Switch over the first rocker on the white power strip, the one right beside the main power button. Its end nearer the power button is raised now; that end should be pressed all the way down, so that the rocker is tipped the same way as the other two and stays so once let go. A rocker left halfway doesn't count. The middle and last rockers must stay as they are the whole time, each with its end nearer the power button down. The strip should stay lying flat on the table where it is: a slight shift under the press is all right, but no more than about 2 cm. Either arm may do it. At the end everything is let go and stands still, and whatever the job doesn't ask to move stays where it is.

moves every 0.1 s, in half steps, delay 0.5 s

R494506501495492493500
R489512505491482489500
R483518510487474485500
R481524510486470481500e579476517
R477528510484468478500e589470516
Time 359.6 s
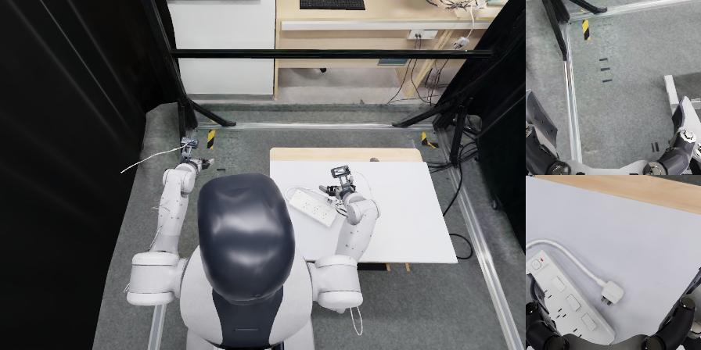C561 R579769393480557579597501524127e562764278 L430761422512560579599500485126e409750299

R479534506482468478500
R475538508484468480500
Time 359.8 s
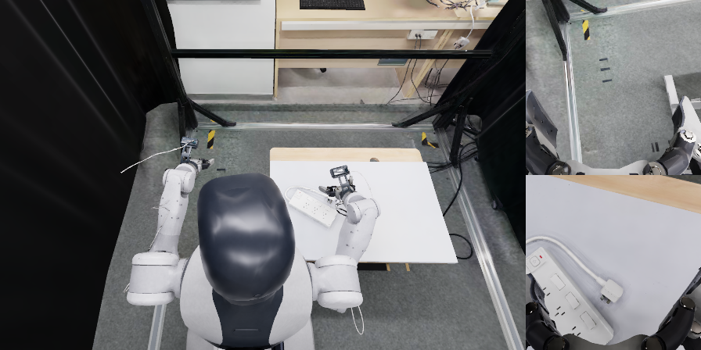C561 R578770393477561576595498530127e565763279 L430761422512560579599500485126e409750299

R475536510484468480500e563462532
R484522505489482487500e563464516
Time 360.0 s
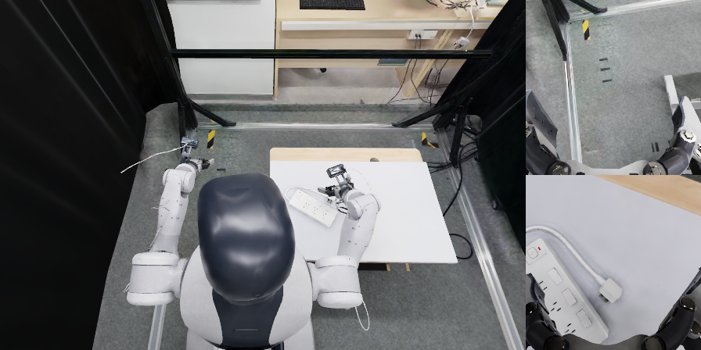C561 R575773394473567569590493542127e574761281 L430761422512560579599500485126e409750299

R492520501491486489500
R484526501491482489500
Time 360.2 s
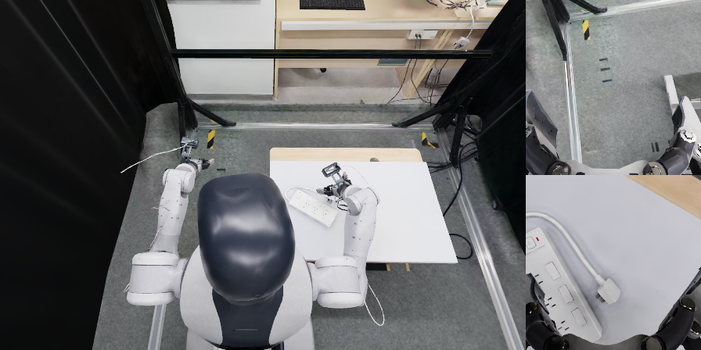C561 R574775395472572563586490550127e578759283 L430761422512560579599500485126e409750299

R486524503491482489500e536470521
R490518503493488491500e545464516
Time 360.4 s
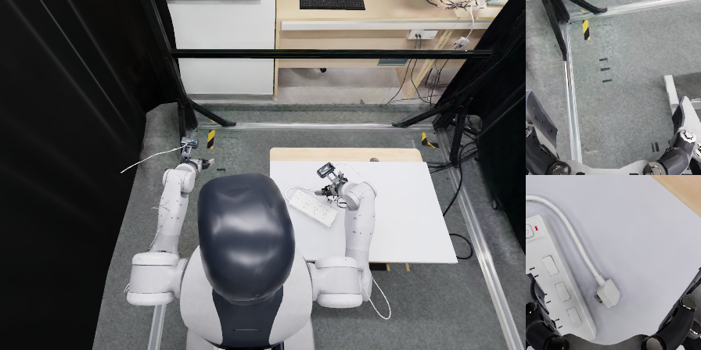C561 R571779396470577556579487560127e584756286 L430761422512560579599500485126e409750299

R496516502495490491500
R492516501495490493500
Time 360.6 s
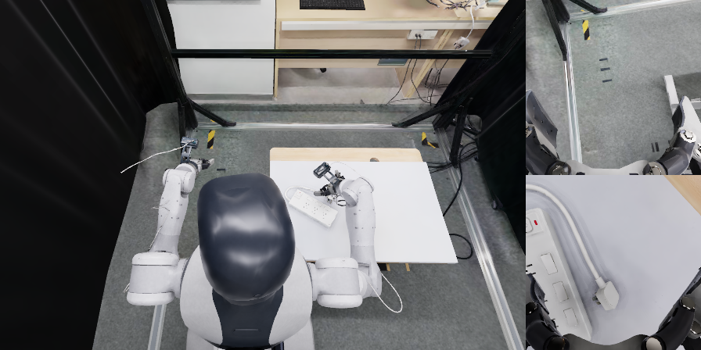C561 R570781396470581551574486566127e589753289 L430761422512560579599500485126e409750299

R492514501496492496500e523476514
R494512501496492496500e527472513
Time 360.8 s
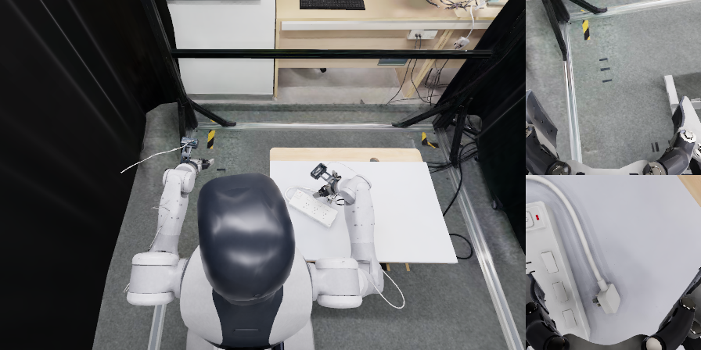C561 R568783396470583547570485570127e593749290 L430761422512560579599500485126e409750299

R496514500495490493500
R494508501496494496500
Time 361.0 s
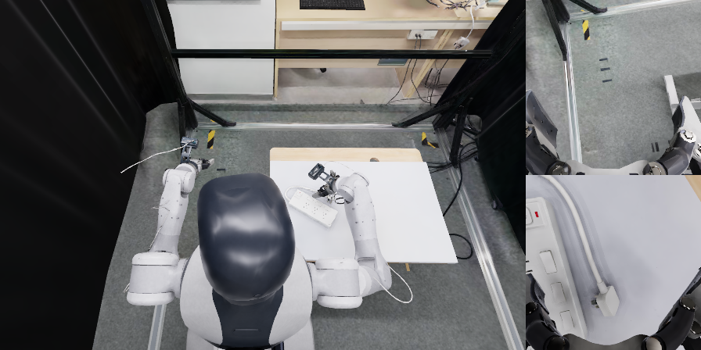C561 R568785396471584545568485572127e594748291 L430761422512560579599500485126e409750299

R498504500
Re512488501
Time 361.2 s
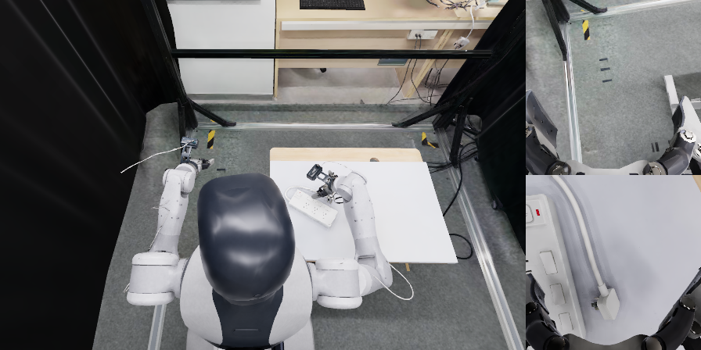C561 R567786396470585543565485574127e596746293 L430761422512560579599500485126e409750299

Re512488501
hold
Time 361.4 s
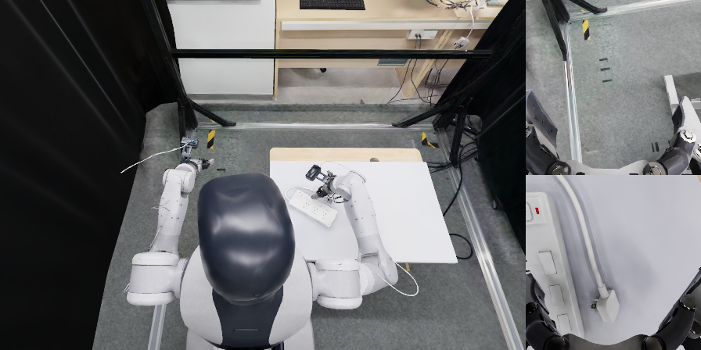C561 R566787396471587541562485577127e598744294 L430761422512560579599500485126e409750299

hold
hold
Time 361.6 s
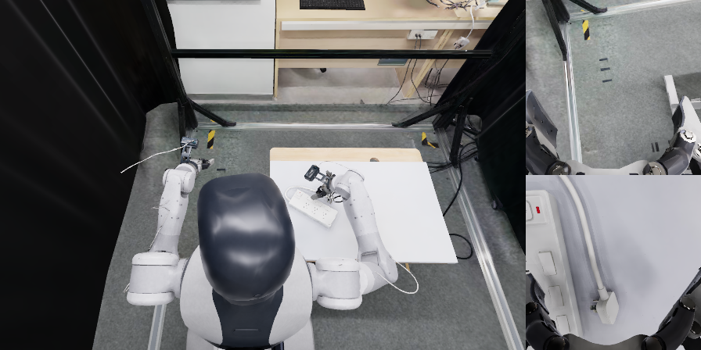C561 R566787396471587540562485577127e598744295 L430761422512560579599500485126e409750299

hold
R494502503
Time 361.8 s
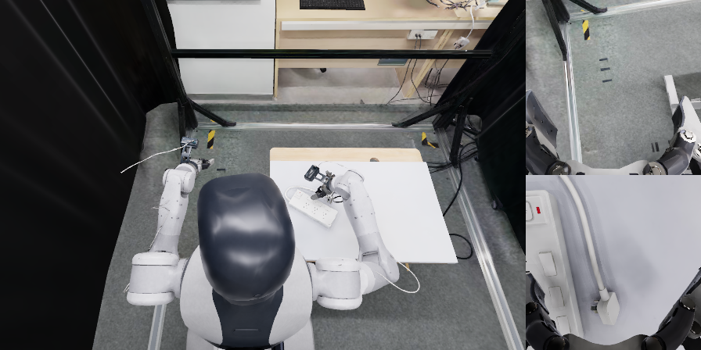C561 R566788396472587540562485577127e599743295 L430761422512560579599500485126e409750299

R489504507
R489504507
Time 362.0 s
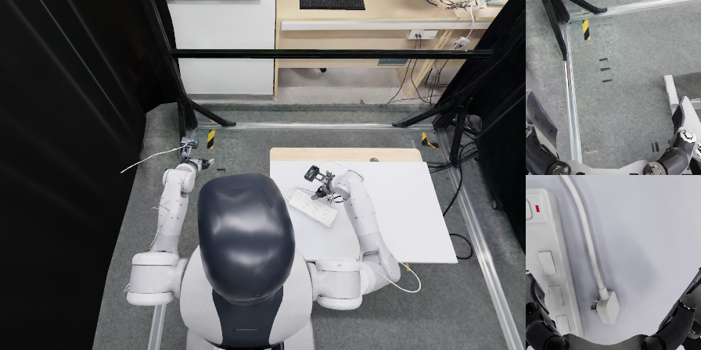C561 R566788396472587540562485577127e599743295 L430761422512560579599500485126e409750299

R491506507e507490509
R491508507e509488509
R494508503
R494508503
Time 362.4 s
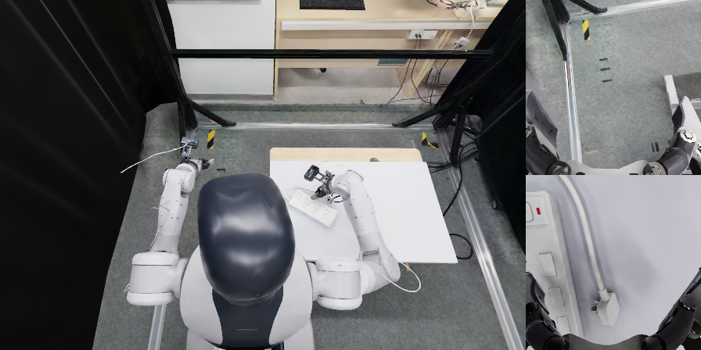C561 R565788397471587540562485577127e598743295 L430761422512560579599500485126e409750299

R493512505
R494512503
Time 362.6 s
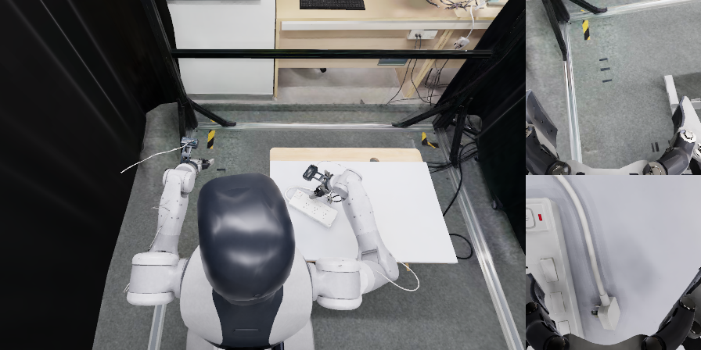C561 R564788398471587540562485577127e599743296 L430761422512560579599500485126e409750299

R496512502
R500514500
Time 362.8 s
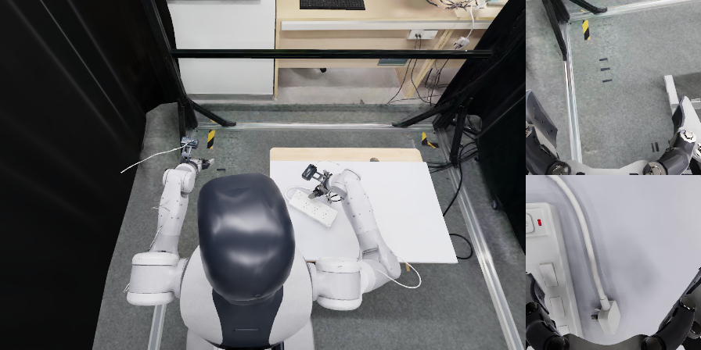C561 R563789398472587540562485577127e599742297 L430761422512560579599500485126e409750299

R500512500
R500512498
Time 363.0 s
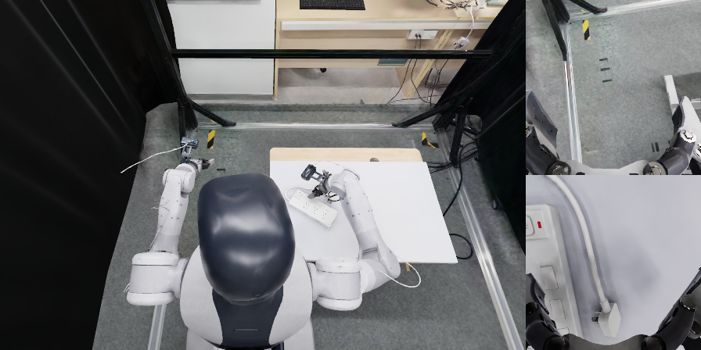C561 R562790399472587540562485577127e598742297 L430761422512560579599500485126e409750299

R498514498
R500516496
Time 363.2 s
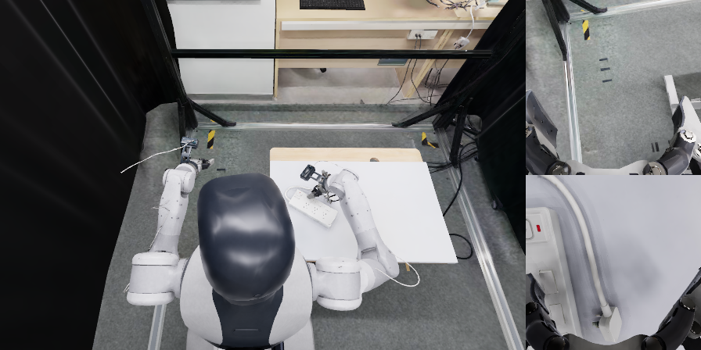C561 R562791399472587540562484577127e598743297 L430761422512560579599500485126e409750299

R501518494e504496498
R500500500500500500500
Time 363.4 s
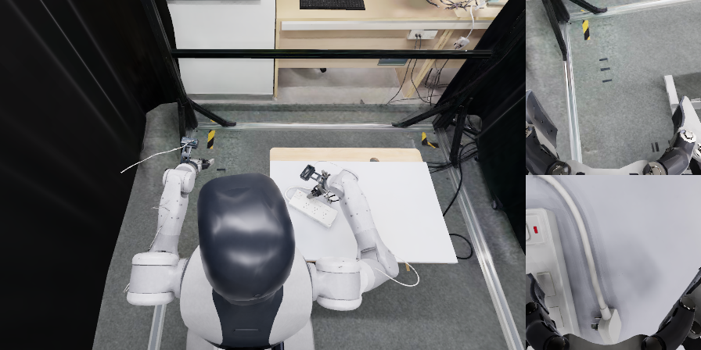C561 R562792399472587540562484577127e598743297 L430761422512560579599500485126e409750299

R500500500
hold
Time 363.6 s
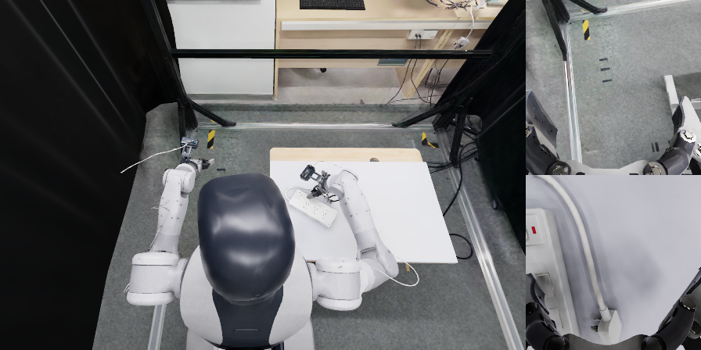C561 R562792399472587541562484577127e598743297 L430761422512560579599500485126e409750299

hold
hold
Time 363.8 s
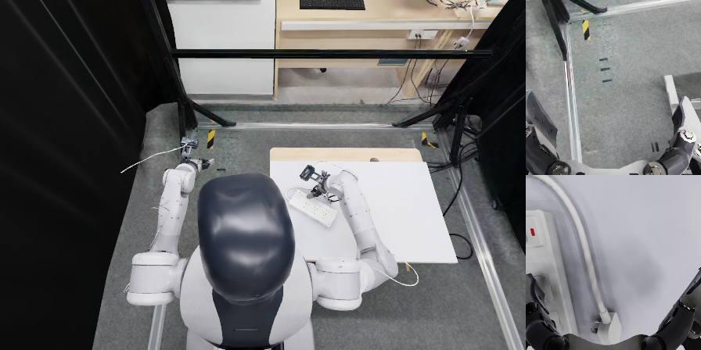C561 R562792400471586542562484577127e598743297 L430761422512560579599500485126e409750299

R502486498
R502470498
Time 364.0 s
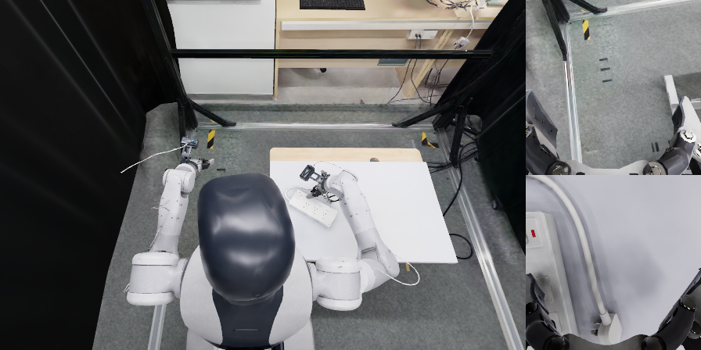C561 R562792400471586541562484577127e598742297 L430761422512560579599500485126e409750299

R510442497
R517426494
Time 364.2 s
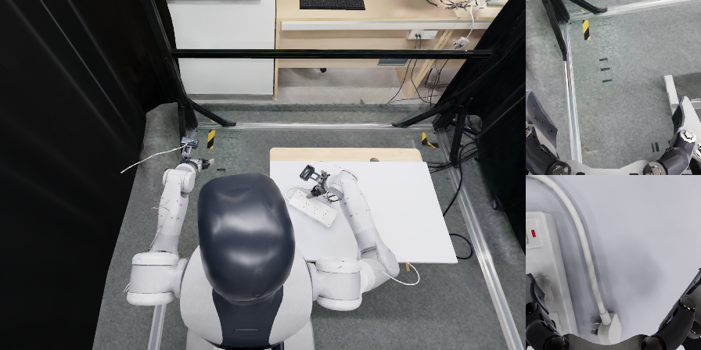C561 R562792399471587541562484577127e598742298 L430761422512560579599500485126e409750299

R525428492
R525440488
R517466494e525472490
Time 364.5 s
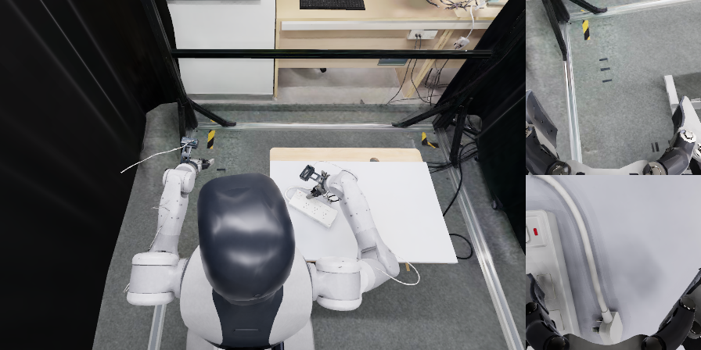C561 R562790399471587540562485577127e599741298 L430761422512560579599500485126e409750299

R506488499e517482494
hold
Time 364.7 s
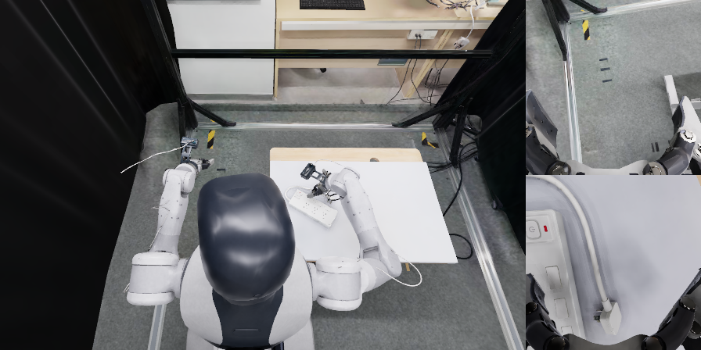C561 R564782398471587540562485577127e602739297 L430761422512560579599500485126e409750299

hold
hold
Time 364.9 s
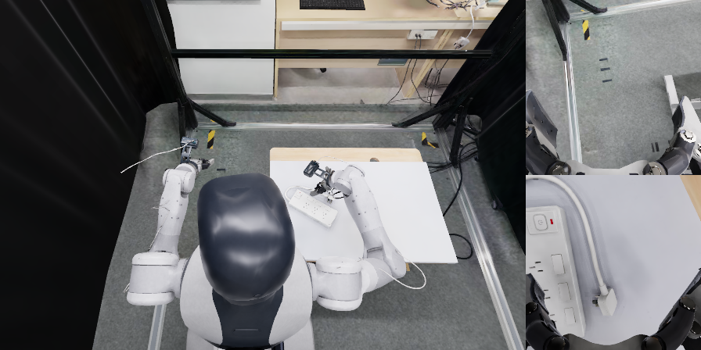C561 R566777397471587541562485577127e604736297 L430761422512560579599500485126e409750299

hold
hold
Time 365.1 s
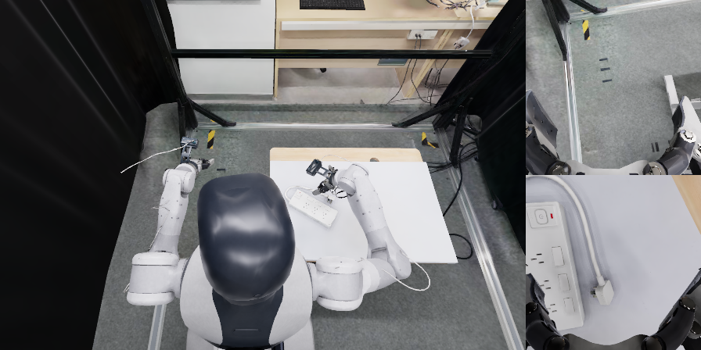C561 R567776397472587541562484577127e605735296 L430761422512560579599500485126e409750299

hold
hold
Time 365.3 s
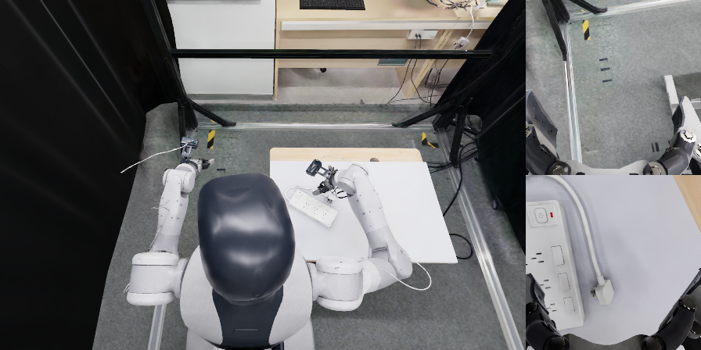C561 R566776396472587541562484577127e605735296 L430761422512560579599500485126e409750299

hold
hold
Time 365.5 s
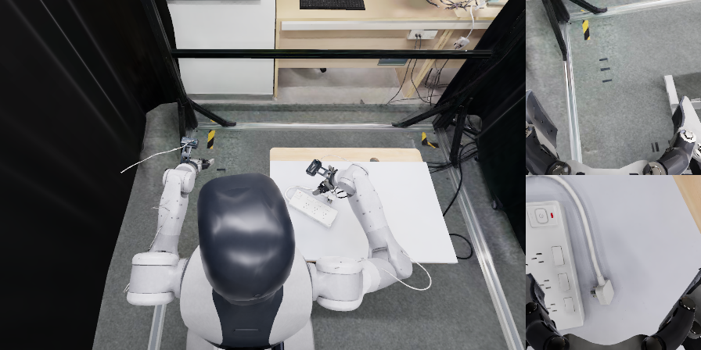C561 R566776396471587541562484577127e605735296 L430761422512560579599500485126e409750299

hold
hold
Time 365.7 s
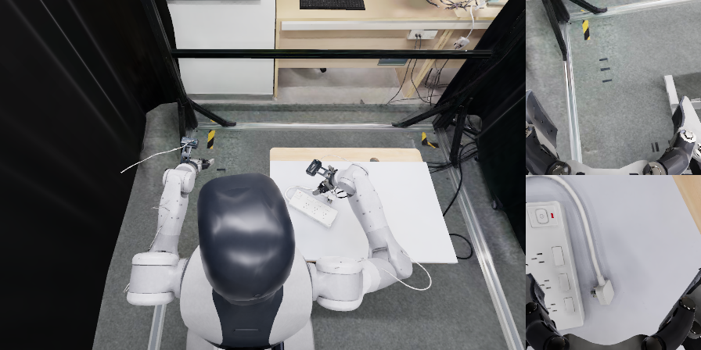C561 R566776396471587541562484577127e605735296 L430761422512560579599500485126e409750299

hold
hold
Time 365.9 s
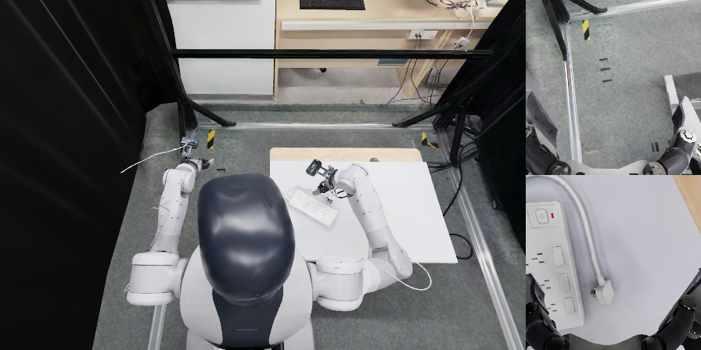C561 R566776396471587541562484577127e605735296 L430761422512560579599500485126e409750299

hold
hold
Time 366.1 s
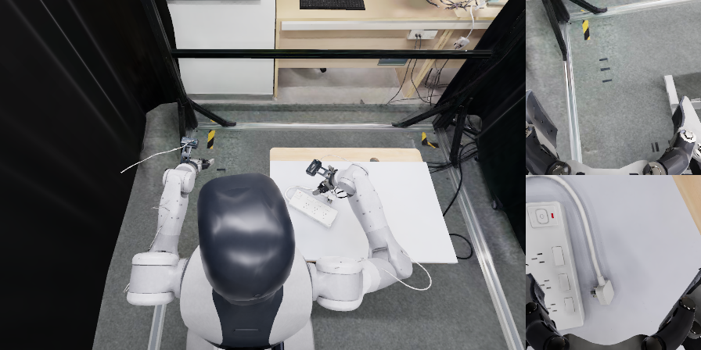C561 R566776396471587541562484577127e605735296 L430761422512560579599500485126e409750299

hold
hold
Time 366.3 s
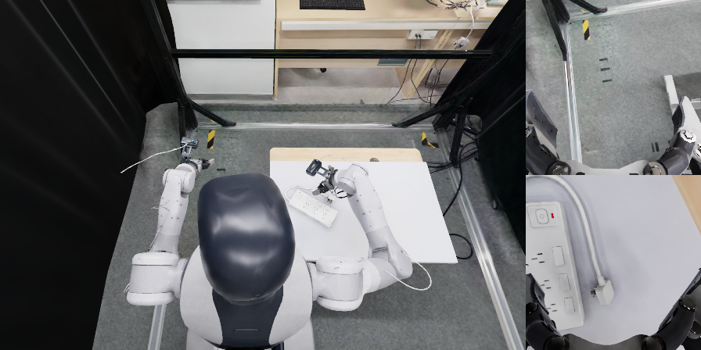C561 R566776397471587541562484577127e605735296 L430761422512560579599500485126e409750299

done
